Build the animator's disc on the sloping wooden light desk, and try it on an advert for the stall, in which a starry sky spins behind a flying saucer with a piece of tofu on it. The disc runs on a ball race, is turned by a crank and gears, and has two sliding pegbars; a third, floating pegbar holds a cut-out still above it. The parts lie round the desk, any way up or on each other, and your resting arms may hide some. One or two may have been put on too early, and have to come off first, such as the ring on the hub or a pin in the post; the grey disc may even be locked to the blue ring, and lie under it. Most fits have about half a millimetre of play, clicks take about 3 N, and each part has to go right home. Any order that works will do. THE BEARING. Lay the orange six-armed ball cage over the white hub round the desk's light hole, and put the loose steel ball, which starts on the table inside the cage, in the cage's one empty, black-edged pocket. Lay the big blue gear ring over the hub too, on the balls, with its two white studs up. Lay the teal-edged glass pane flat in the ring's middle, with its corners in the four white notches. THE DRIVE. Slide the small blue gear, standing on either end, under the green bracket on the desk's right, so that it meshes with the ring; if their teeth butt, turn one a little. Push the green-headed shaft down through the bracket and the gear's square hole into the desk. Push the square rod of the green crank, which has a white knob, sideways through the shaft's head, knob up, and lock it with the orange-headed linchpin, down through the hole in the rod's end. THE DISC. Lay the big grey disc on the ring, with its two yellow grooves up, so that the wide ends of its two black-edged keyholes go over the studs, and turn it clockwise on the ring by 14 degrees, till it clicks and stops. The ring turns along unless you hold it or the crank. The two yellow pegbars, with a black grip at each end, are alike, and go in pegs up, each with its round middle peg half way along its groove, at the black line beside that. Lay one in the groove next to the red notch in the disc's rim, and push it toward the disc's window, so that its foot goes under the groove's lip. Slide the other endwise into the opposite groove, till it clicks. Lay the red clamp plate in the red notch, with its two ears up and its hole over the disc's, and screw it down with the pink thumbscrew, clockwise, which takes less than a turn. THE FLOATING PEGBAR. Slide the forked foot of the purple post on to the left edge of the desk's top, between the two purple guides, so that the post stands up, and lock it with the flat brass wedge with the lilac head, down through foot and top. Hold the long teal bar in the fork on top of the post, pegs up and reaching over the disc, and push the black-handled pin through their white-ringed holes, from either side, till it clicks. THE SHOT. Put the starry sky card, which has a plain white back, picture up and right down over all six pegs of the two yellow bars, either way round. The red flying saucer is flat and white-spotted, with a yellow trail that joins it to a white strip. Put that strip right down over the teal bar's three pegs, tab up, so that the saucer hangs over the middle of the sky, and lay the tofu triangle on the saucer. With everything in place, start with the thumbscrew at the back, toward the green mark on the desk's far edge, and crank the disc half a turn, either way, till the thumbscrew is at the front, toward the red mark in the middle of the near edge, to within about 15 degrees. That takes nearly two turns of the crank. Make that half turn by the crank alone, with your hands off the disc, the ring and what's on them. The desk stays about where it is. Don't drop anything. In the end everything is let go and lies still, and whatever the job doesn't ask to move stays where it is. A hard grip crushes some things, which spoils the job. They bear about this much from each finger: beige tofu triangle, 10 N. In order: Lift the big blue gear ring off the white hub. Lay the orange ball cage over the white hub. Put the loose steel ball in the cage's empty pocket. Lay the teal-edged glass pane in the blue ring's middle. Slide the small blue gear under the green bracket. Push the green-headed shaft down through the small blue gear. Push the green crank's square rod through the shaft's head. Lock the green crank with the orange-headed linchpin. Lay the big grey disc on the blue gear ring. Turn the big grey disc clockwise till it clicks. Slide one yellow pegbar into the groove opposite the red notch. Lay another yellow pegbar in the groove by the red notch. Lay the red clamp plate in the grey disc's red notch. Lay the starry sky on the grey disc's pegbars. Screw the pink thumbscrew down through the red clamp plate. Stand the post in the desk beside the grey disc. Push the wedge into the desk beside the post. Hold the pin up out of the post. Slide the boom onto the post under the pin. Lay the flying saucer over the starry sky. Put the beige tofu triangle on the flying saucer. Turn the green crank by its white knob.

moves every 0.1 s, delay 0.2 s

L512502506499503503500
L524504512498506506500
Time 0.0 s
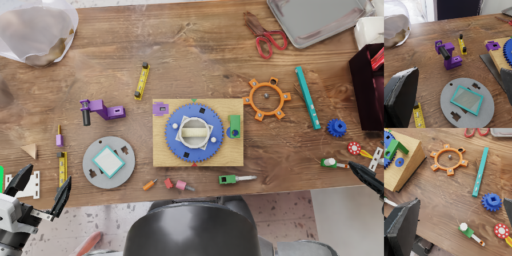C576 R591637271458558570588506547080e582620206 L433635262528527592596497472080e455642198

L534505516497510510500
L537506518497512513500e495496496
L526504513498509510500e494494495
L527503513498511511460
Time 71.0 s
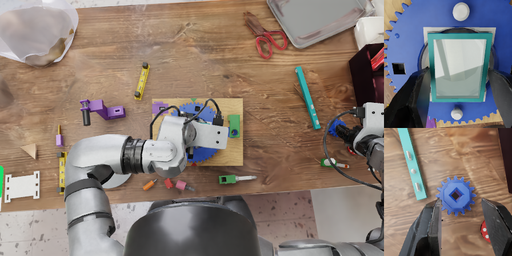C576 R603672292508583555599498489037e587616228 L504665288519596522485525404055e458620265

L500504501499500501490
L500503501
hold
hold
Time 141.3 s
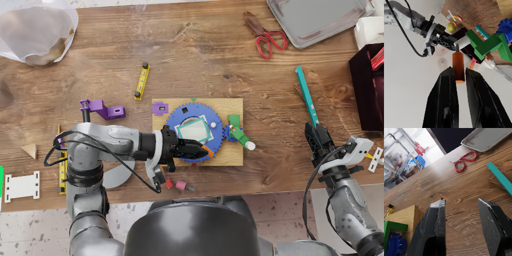C576 R573654291482524596585553503030e587613211 L513637273592539498476560576011e450636248

L510491509519509510490e492471522
L512491509519509509490
L514490507518509509490
L511491510519508510490
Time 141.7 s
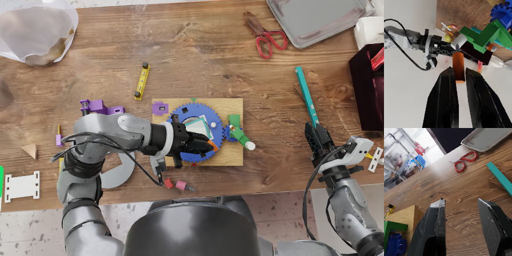C576 R573654291482524596585553503030e587613211 L516636274586551496481539590011e449628256

L511491510519508511490e504467519
L511493512519507512490e504465518
L512493511518506511490
L513493510517506511490
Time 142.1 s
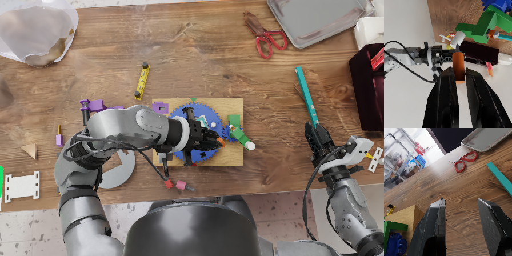C576 R573654291482524596585553503030e587613211 L519634277576565501488514598011e452620262

L512492513519504511490
L510494516519503512490e514467512
L510495516519502512490e514466509
L510498514516501510490
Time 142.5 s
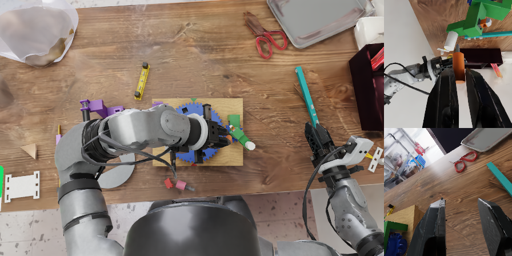C576 R573654291482524596585553503030e587613211 L524634278566575507497492600011e457610267

L510500510513501509490
L508501512512500507490
L506501514511499505490e508482502
L504497514509498502490e502481500
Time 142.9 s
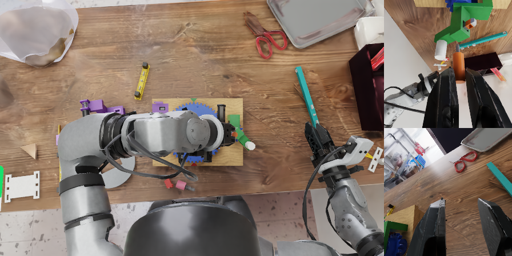C576 R573654291482524596585553503030e587613211 L526637279555582516504478597011e461603270

L504497510505499499490
L505498507
L505496509503499498490
L505494511504498498490e499487499
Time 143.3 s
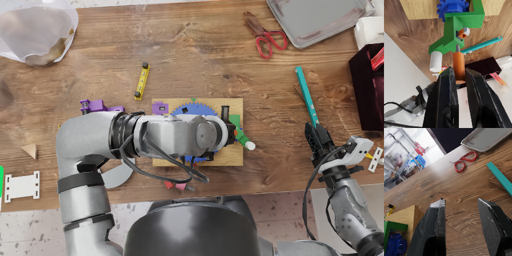C576 R573654291482524596585553503030e587613211 L526640281552583520505474596011e462600270

L505494510504498498490e498485499
L505495509503498497490
L505496507502499497490
L504492509503499497490
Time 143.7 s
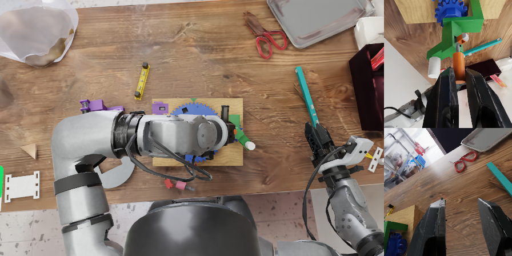C576 R573654291482524596585553503030e587613211 L527642282551583521506472596011e462598270

L504490509504498497490e499488499
L504488510504498497490e500488499
L505488508503499497490
L505489507503499497490
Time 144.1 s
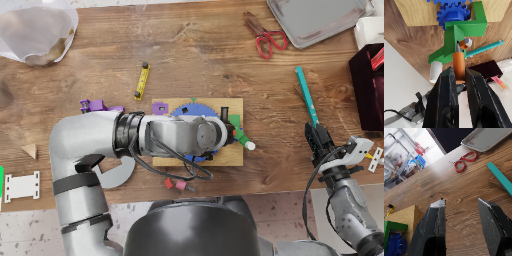C576 R573654291482524596585553503030e587613211 L526643283551583522505472596011e461598270

L505488508503498497490
L505489507503499498490
L503493505
L502497502
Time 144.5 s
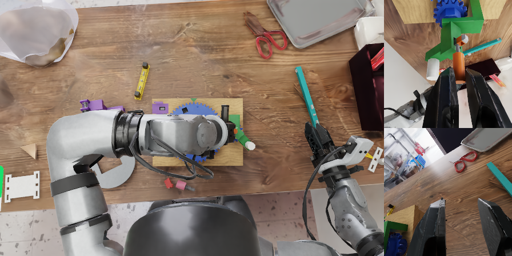C576 R573654291482524596585553503030e587613211 L527641284553582523504470595011e461597270

hold
L501498501
hold
hold
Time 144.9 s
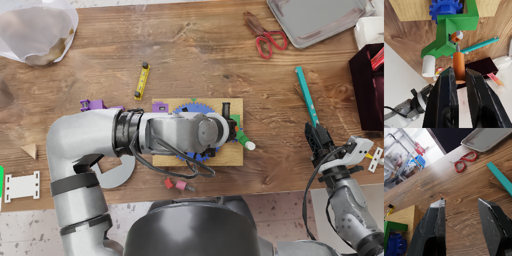C576 R573654291482524596585553503030e587613211 L527640284553582523504470595011e462596270

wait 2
L500502501
L501504501
L501505501
L500507500
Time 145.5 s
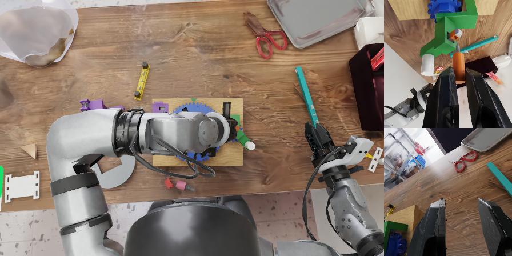C576 R573654291482524596585553503030e587613211 L528640285553581524504469595011e462596270

L499507500e500493499
L499505500e500492499
L498505499
L498505498
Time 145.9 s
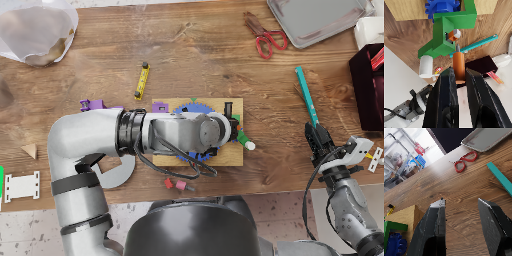C576 R573654291482524596585553503030e587613211 L529641285553581525505468595011e462595270

L498503499
L498503499
L498503499
L498502500
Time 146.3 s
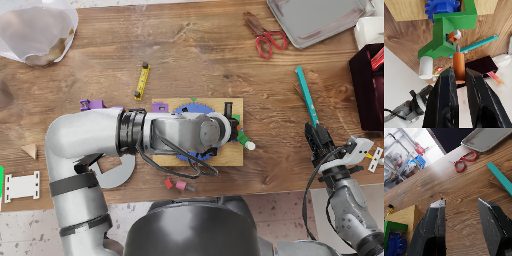C576 R573654291482524596585553503030e587613211 L529641285553581524505469595011e462594270

L499501500
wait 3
L499501498
L499501497
L499501497
hold
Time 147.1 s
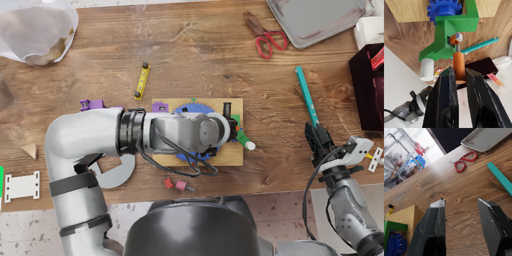C576 R573654291482524596585553503030e587613211 L528642285553581524503470595011e462594270

hold
hold
hold
hold
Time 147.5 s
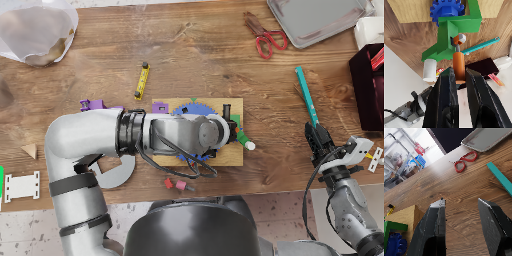C576 R573654291482524596585553503030e587613211 L528642284553582524504470595011e462595270

hold
L501498501
L501498501500499501490
hold
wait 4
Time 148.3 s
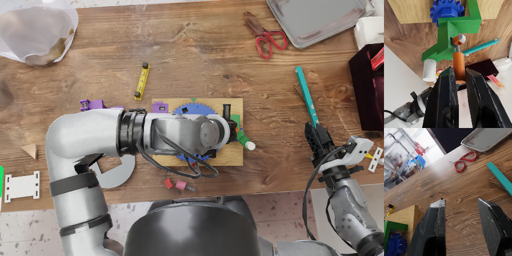C576 R573654291482524596585553503030e587613211 L528642284552582524503470595011e462594270

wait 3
L500502500
L500503501
L500504501
L500505501
L499505501e499495499
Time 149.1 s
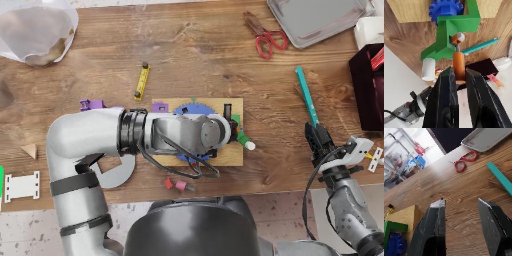C576 R573654291482524596585553503030e587613211 L528642284552582524503470595011e463594270

L499504502e499493499
L499504501
L498505500
L498504501
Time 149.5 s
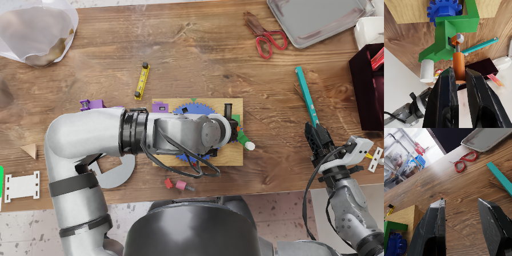C576 R573654291482524596585553503030e587613211 L528643285552582524504469595011e463593270

L498503501
L498503502
L498504501e499494499
L498505502e499494499
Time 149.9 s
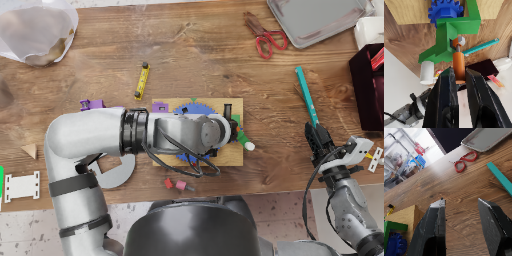C576 R573654291482524596585553503030e587613211 L528643285552582524504470595011e463592269

L498506502
L498507502
L498507502
L500500500500500500490
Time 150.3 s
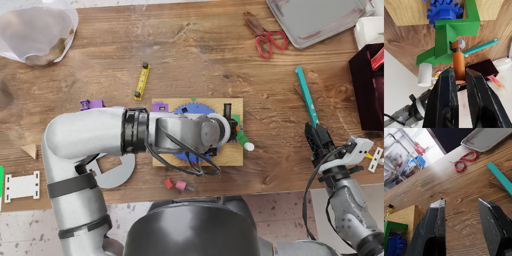C576 R573654291482524596585553503030e587613211 L528644285552582524504469595011e463591269

hold
hold
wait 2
L500500500499508503490
L500500500497515505490
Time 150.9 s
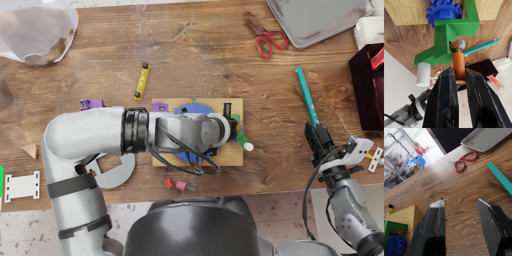C576 R573654291482524596585553503030e587613211 L528644285552582524504469595011e463591269

L500500503499513504490
L499501504500506502490e503488497
L498501503e503487497
L498501502
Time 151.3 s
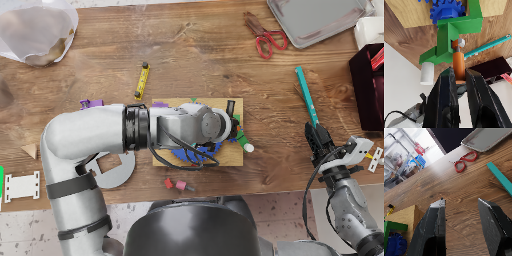C576 R573654291482524596585553503030e587613211 L529644285552584515518472594011e464589269

L498504501
L498504502
L498504503e503493498
L499505502e504491498
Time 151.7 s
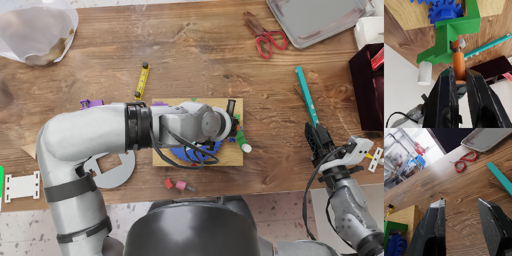C576 R573654291482524596585553503030e587613211 L529644286552584515518472594011e465586268

L499506502
L499506502
L499505502
L498506502
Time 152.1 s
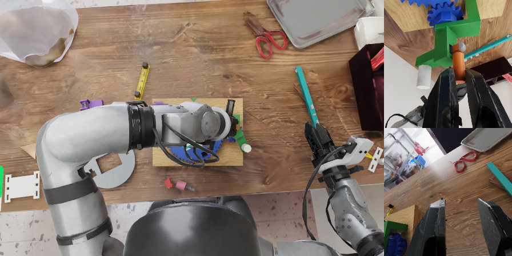C576 R573654291482524596585553503030e587613211 L529645286552584515518472594011e466584268

L498505502e504495499
L499503501e504494498
L498503501
L498502501
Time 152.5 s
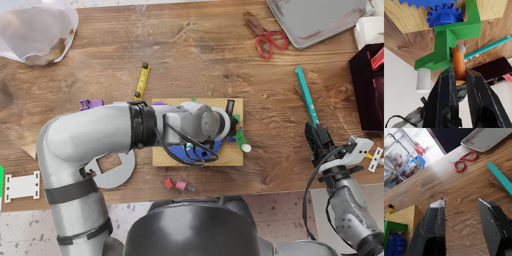C576 R573654291482524596585553503030e587613211 L529646286552584515519471594011e466584268

L498502501
L498503501
L498502501
L498502501
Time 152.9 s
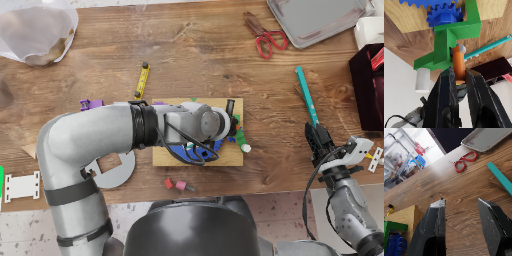C576 R573654291482524596585553503030e587613211 L529646286552584515518472594011e466583267

L498502501
L498502500500499501514
L498502500500499501513
L499502500500500501509
hold
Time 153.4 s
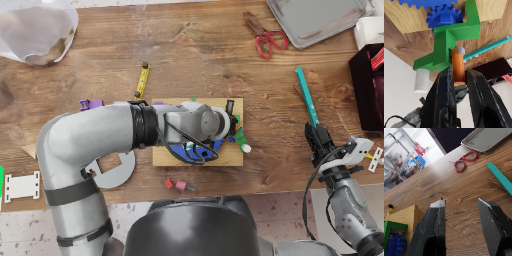C576 R573654291482524596585553503030e587613211 L528646287551584516517472594022e467583268

hold
hold
hold
hold
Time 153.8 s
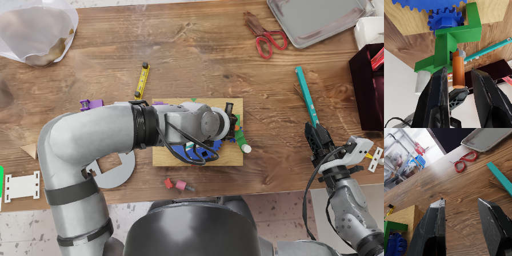C576 R573654291482524596585553503030e587613211 L528647286551584515518472594022e466582267

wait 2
L496488496
L492476493
L482481486498492500500
L474494482495484500500
L471504482493480500500
L472506484494479500500
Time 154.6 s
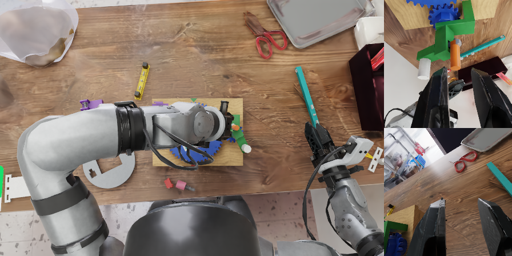C576 R573654291482524596585553503030e587613211 L523641284551584519508473596022e461579264

L474506486494479500537
L474507487494478500537
L474508489493478501523
L473509489493478501505
